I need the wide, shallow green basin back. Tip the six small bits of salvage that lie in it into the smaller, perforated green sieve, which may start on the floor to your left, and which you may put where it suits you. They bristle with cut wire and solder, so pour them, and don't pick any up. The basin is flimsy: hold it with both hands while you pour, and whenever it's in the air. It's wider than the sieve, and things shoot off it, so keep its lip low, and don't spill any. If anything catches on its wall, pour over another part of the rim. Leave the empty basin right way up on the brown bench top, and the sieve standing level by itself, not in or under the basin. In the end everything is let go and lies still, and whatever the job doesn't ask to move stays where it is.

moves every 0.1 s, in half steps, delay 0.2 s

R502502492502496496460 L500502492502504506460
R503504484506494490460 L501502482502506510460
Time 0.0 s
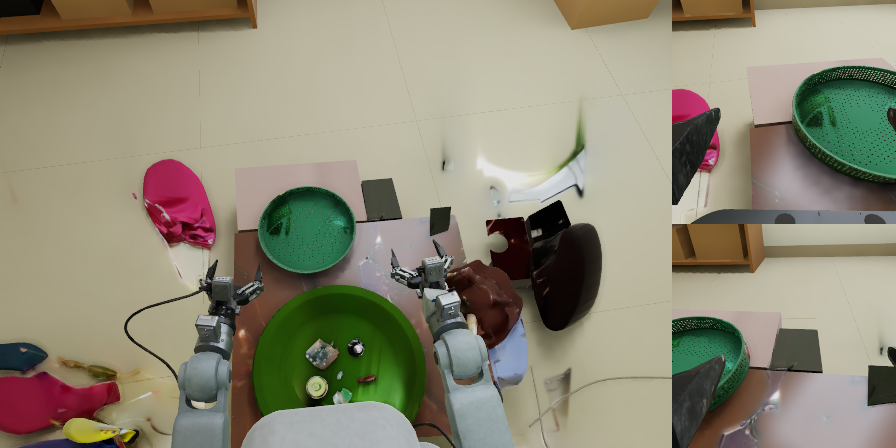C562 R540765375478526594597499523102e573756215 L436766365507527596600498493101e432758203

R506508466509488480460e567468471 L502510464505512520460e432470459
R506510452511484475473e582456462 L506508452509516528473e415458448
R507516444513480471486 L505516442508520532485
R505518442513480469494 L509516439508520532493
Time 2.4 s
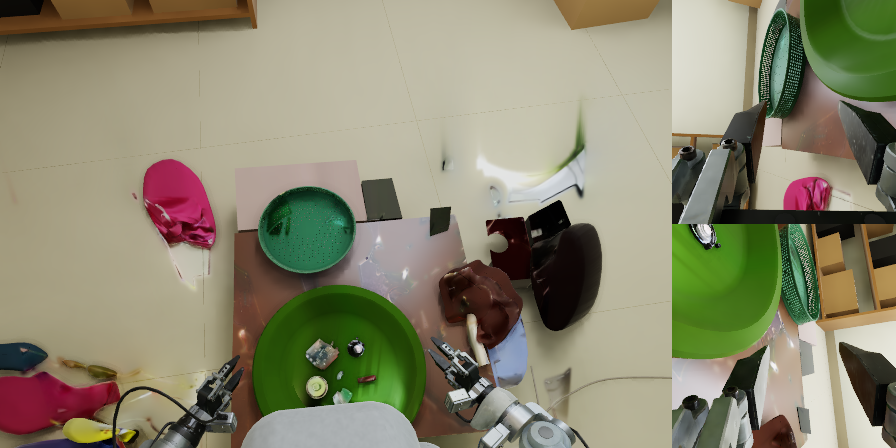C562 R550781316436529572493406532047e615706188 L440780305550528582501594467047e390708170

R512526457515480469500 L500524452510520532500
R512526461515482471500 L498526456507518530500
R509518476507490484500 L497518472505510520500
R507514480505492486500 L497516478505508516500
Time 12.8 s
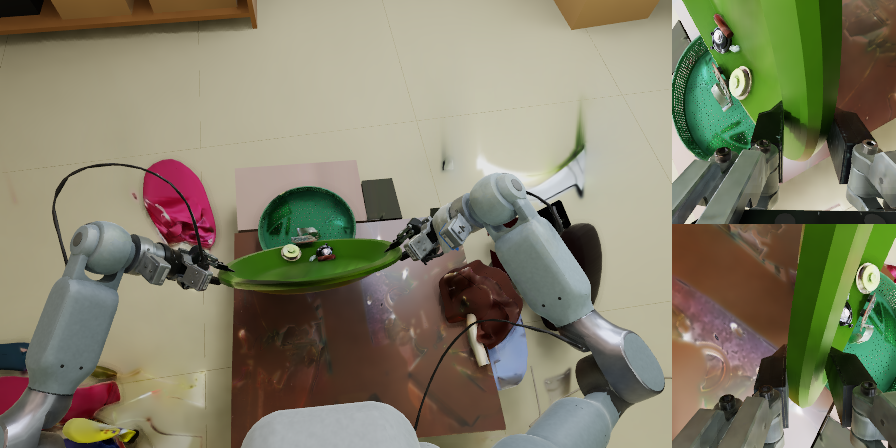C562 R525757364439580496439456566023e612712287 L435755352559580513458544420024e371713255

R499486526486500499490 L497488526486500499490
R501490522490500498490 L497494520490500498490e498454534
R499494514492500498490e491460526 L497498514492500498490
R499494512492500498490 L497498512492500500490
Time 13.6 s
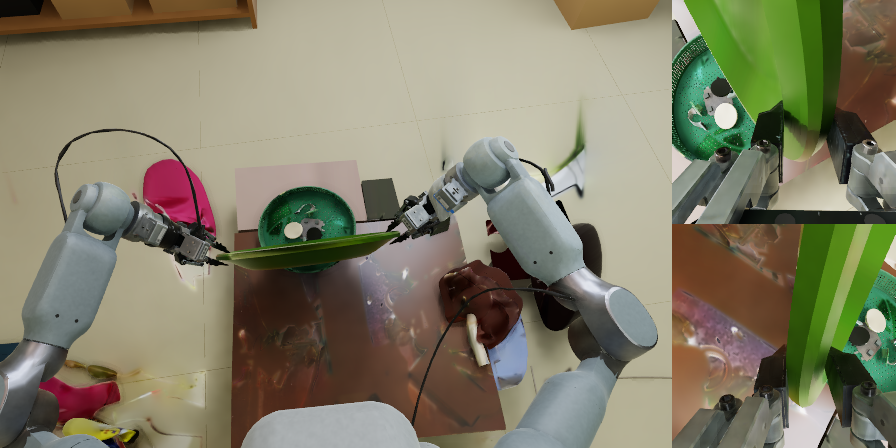C562 R524753371441579485439468572023e607699300 L435751359560580502460533415023e372699270

L498504504e500486510
L500504500e498488504
L498504498
L498504498
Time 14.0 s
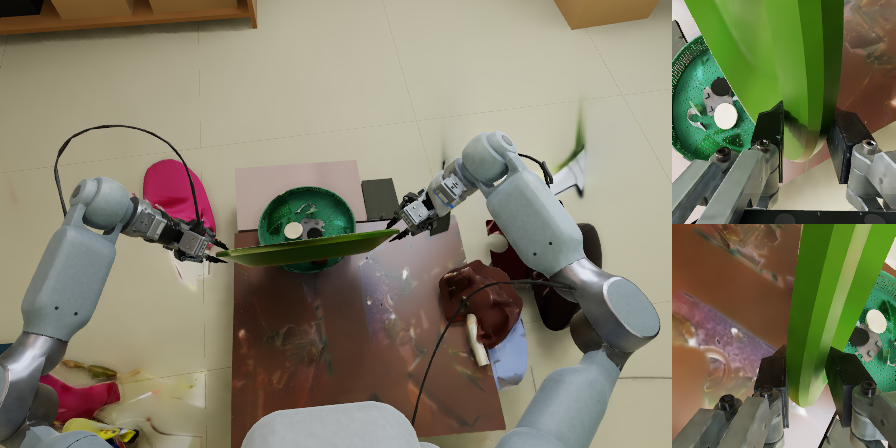C562 R524753372441579483438469572023e607695302 L434750361561579500460531414023e372696272

L498504498
L498504498
hold
R501502486506500500490 L501506486506502502490
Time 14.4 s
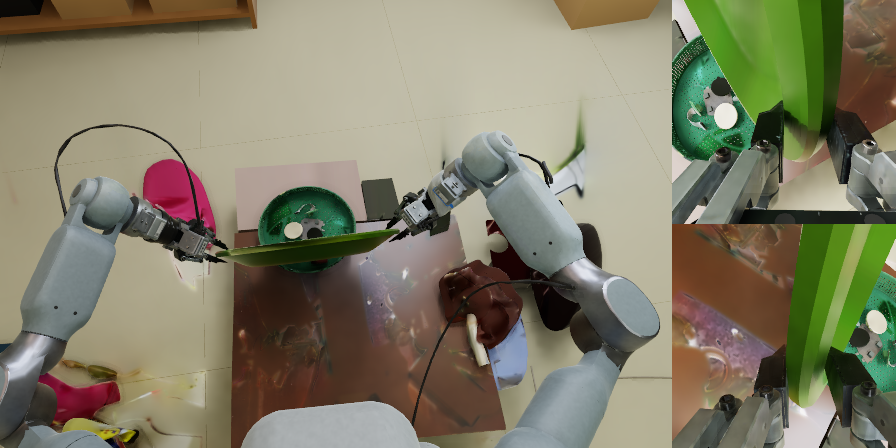C562 R524753372441579483438469572023e607694302 L434750361561579500460531414023e372696271

R503504472512500501490 L503508474512502503490
R505512446522500503490 L506514450522502505490
R507518432530500503490e584478408 L509520433528502505490e449470392
R503512442520498503490e561474433 L507516442520504505490e464468420
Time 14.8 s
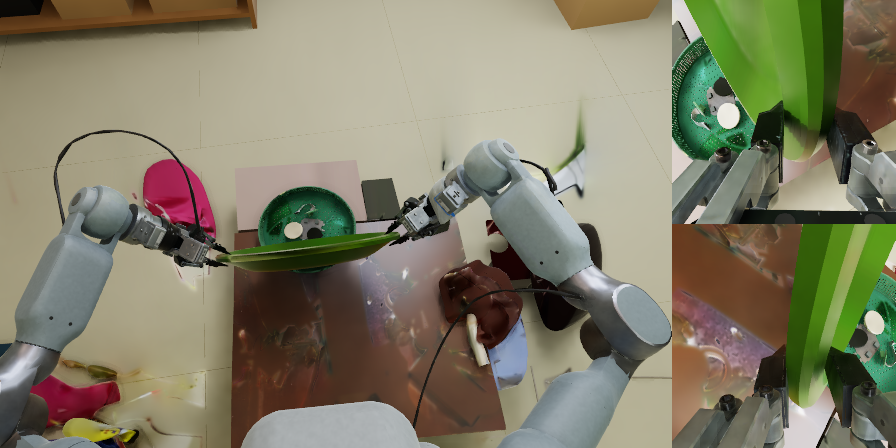C562 R524753369440579489439464570023e611694297 L435751358561579506460537416023e369695266

R507518442520498501490 L509522441518504505490
R509522441528500503490 L511526441528502505490
R507522438520500501490 L511524439520504505490
R507528440520500501490 L511530439520504505490
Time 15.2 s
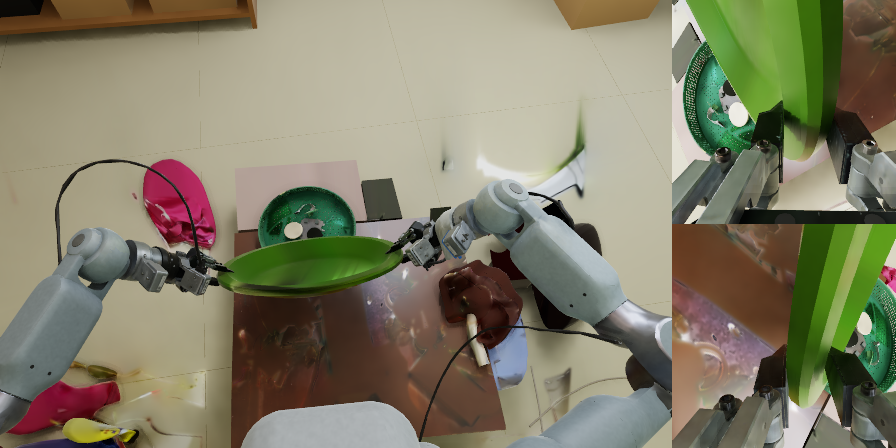C562 R526757358438578506440448561023e625690280 L436754347559577524459554427023e361689246

R509530441530502503490 L511532443528502505490
R511530439520500503490 L513532439518502503490
R511532441520500501490 L515534441518502503490
R513534445528502503490 L515536445526502505490
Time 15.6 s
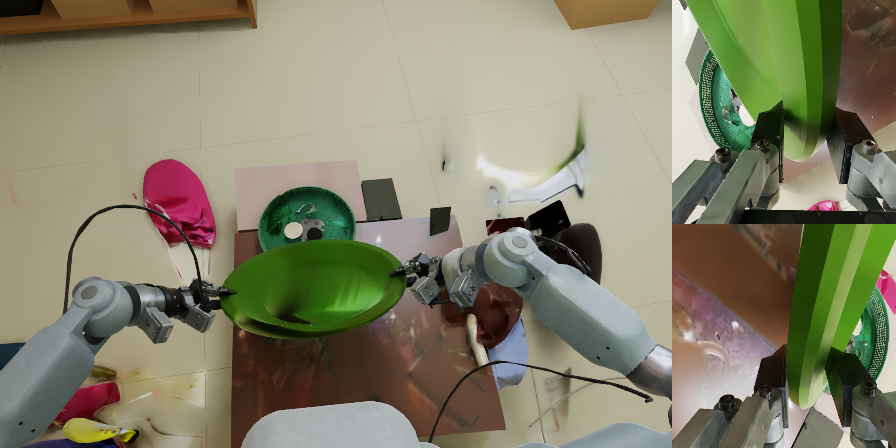C562 R527761348437575518441438552023e632686265 L437758338557575534456563436023e359683232

R511538441520502503490 L513538441518502503490
R515538443518502501490 L517540441518502503490
R517538445524502503490 L519540445524502503490
R519542441520502503490 L521544439520502503490
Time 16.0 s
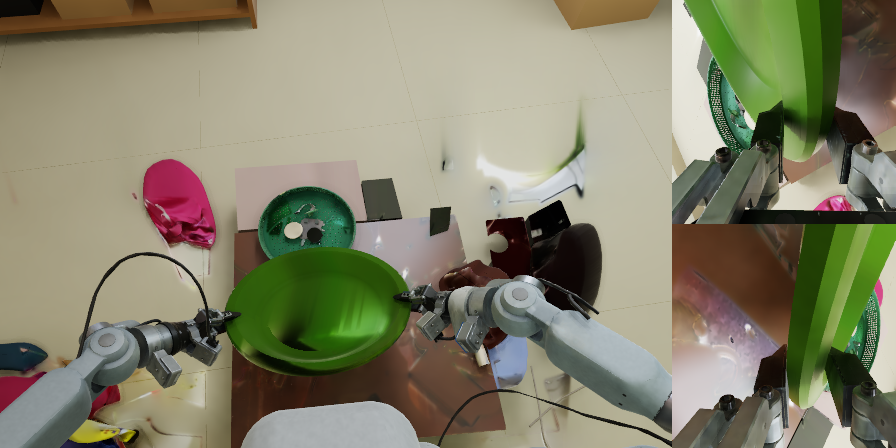C562 R529767339435569533443428539023e636679252 L440764329556568548454573450023e358675221

R519544443520502503490 L523546441518500501490
R523544447524502503490 L523546443522500503490
R523548441522502501490 L525550439520502503490
R523550445522502501490 L523552445520502501490
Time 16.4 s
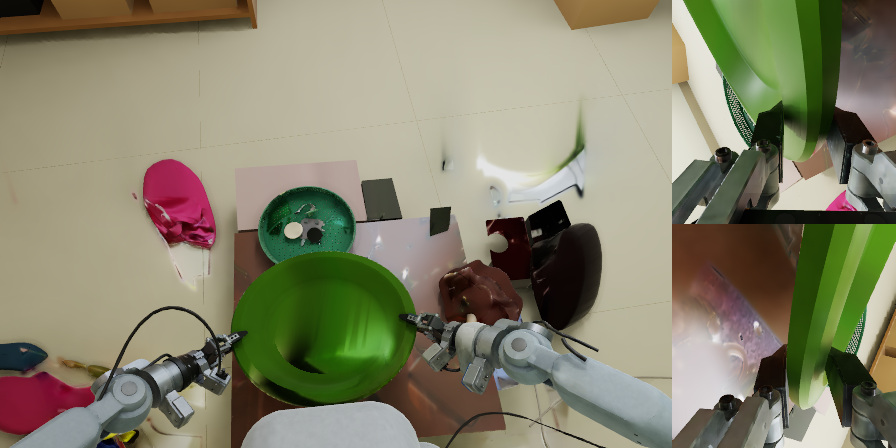C562 R533775328434560545445421526023e637674246 L444772318554559559452580464023e359673219

R524554449522502503490 L524556449522500501490
R524560449522502503490 L524562449520500501490
R520566455518502501490 L520566455518502501490
R516566461514502501490 L514568465514502501490
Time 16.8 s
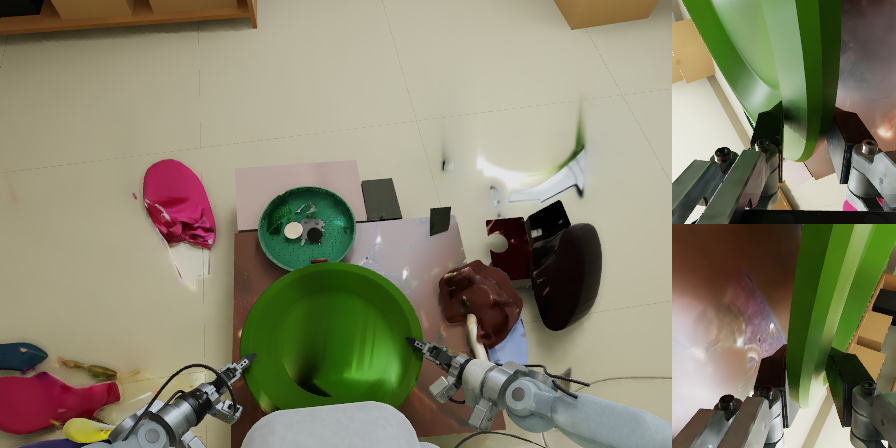C562 R537784319434550555446416512023e637676247 L448782309554549569450584479024e359678223

R515560471512502501490 L513560471512502499490
R513546477510502500490 L511546477508500500490
R509538488506502500490 L507538486
R506532494 L506532494502500500490e506534496
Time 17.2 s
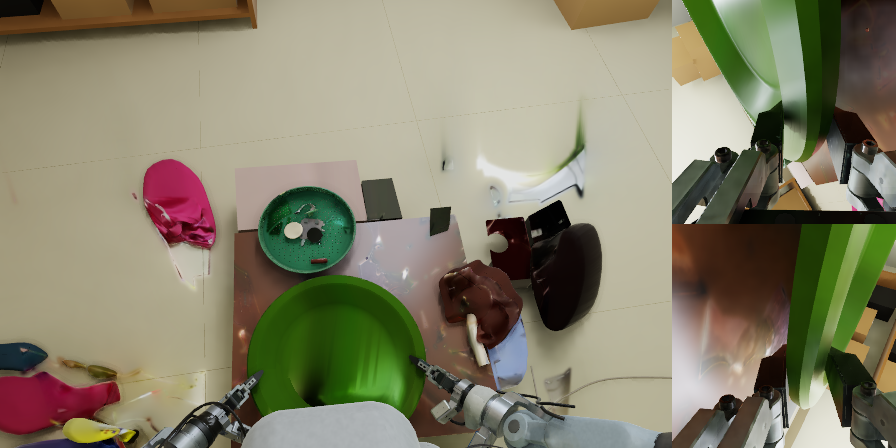C562 R539794313434545560447415506023e636684250 L450792304554543572450585486024e359688227

R504528498504500500490e496528494 L504528498e506530494
R504520498e498524492 L502522498502500500490
R504516502 L502516500
R504512502 L502512502
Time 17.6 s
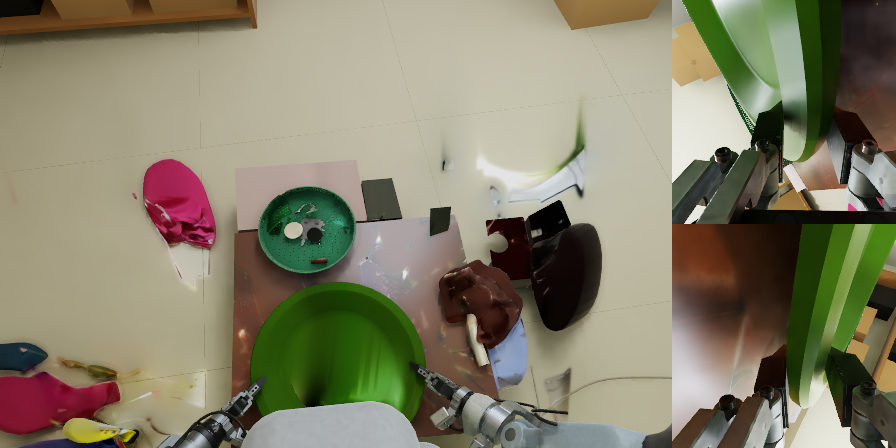C562 R540801311434544561447415504023e635690251 L450799302554543572450585487024e360695227

R504512502 L504514502504500500490
R504512502 L504514502
R504512500 L502514500
R502506500 L502506500
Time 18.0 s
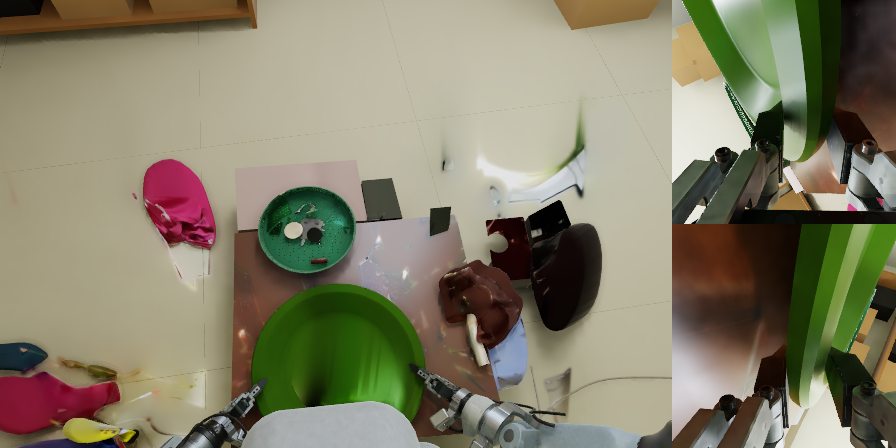C562 R540804311434544561447415504023e635693251 L451802302554542573450586488024e361698228

hold
hold
hold
hold
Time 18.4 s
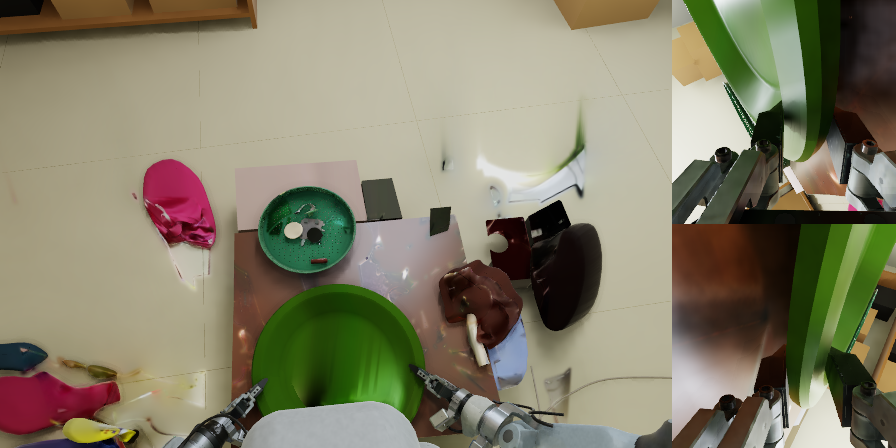C562 R540804311434544561447415504023e634694251 L451803302554541573450586489023e361699228

hold
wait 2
R500500500502500500524 L500502498500502500523
R500500500502500500524 L500502498500502500523
R500500500500500500521 L500502498498500500520
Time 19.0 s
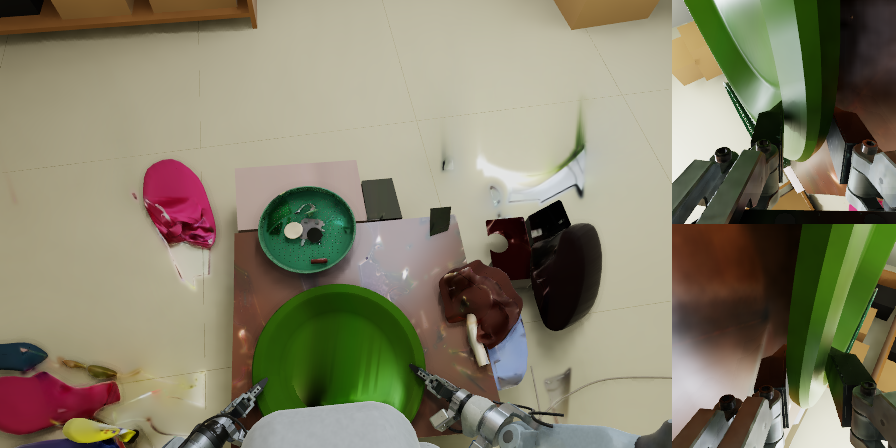C562 R541804311434543561447415503024e634694251 L451803302554541574450586489024e361699228

R498498500500500500507 L502496502500500500507
L504494502
L502496502
L502496502
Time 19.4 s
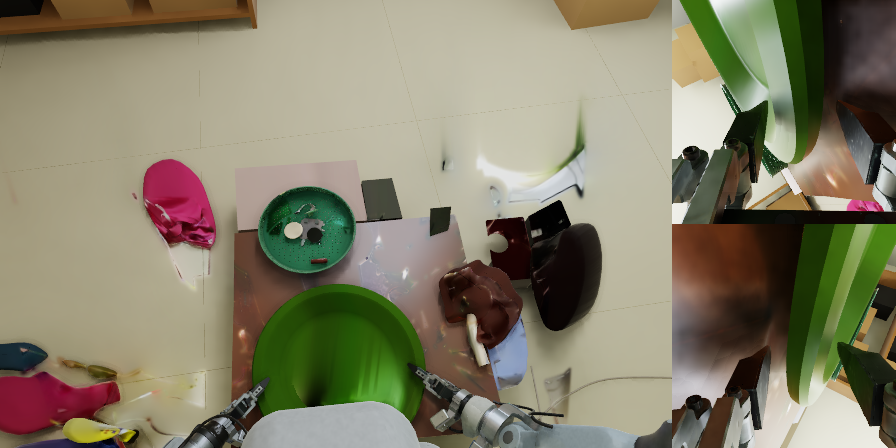C562 R541805311434543561447415503046e634694251 L450804302554542573449585488045e361699228

hold
R511492489 L492490490
R523486479 L481484477
R540468460 L466466454
R551452445 L457452438
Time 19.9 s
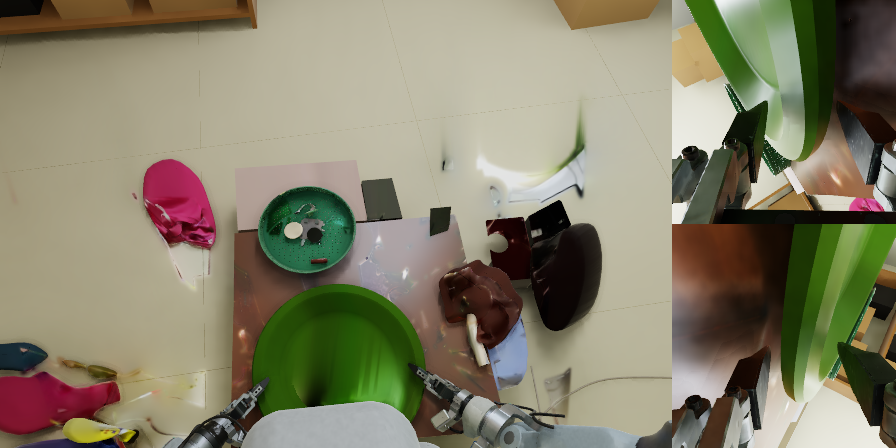C562 R542803310434543562447415502046e635692250 L450802301554541573449586489045e361697228

R550440450 L459442442
R538438456 L469440449
R521448473 L484450469
R511466481 L491468480
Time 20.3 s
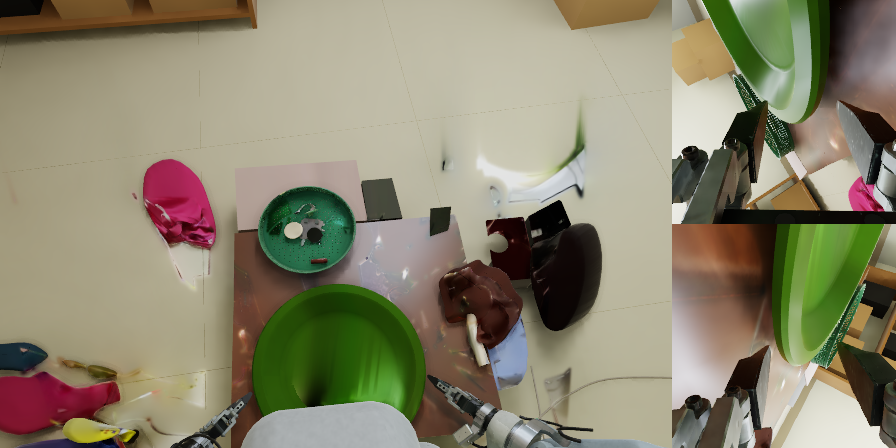C562 R551793302434543562447416502046e637679247 L442792291554541573449585490045e359684224

R502482492 L498484492
R500494494 L498496494
R500500498
hold
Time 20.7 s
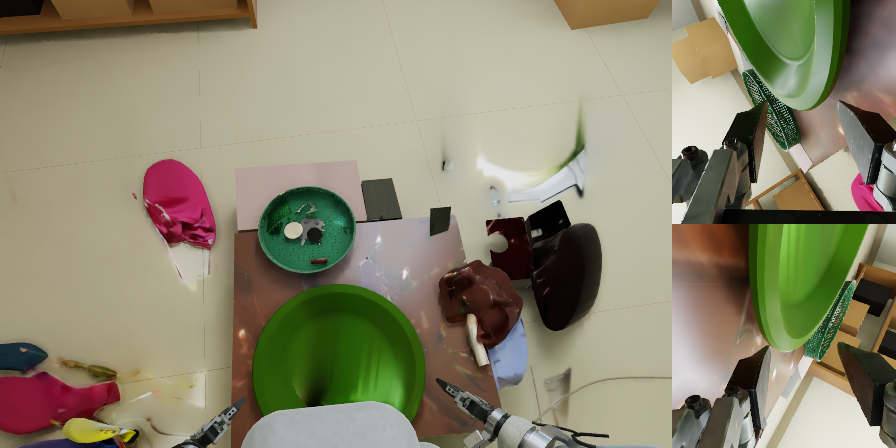C562 R554787299434543562447415502046e637671245 L440786288554541573449585489045e358676222

hold
hold
hold
hold
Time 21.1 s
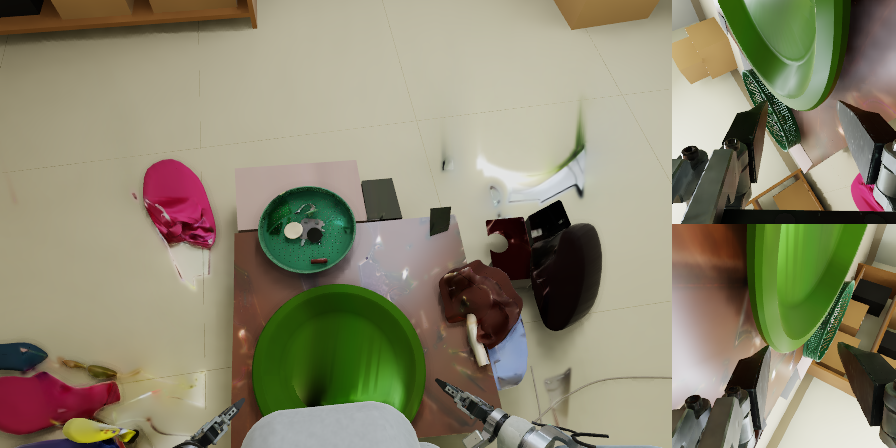C562 R554787299434543562447415502046e637671245 L440786287554542573449585489045e358676222

hold
hold
hold
hold
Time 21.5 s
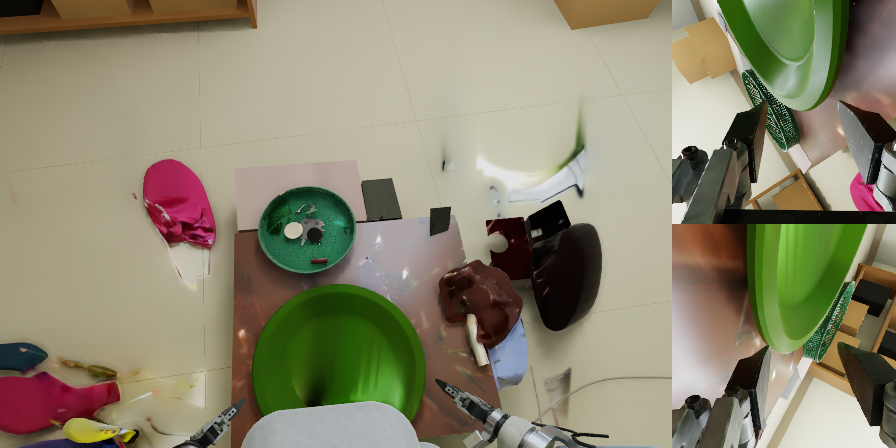C562 R554787299434543562447415503046e637671245 L440786287554542573449585489045e358676222

hold
hold
hold
hold
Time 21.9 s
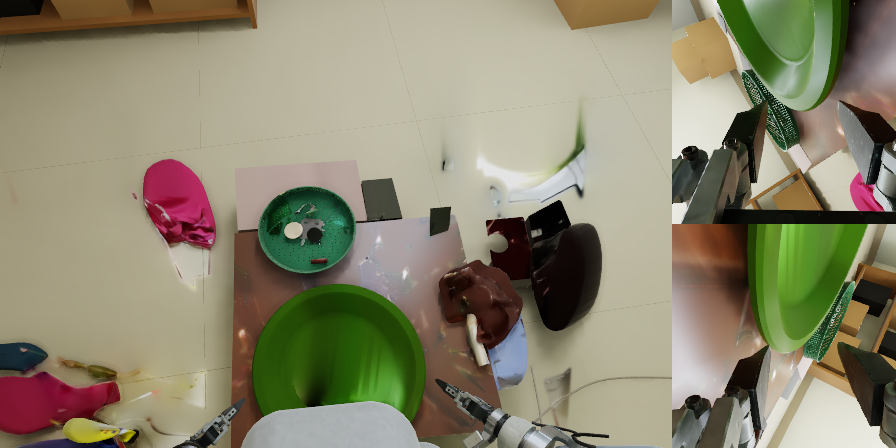C562 R554787299434543562447415503046e637671245 L440786287554542573449585489045e358676222

done
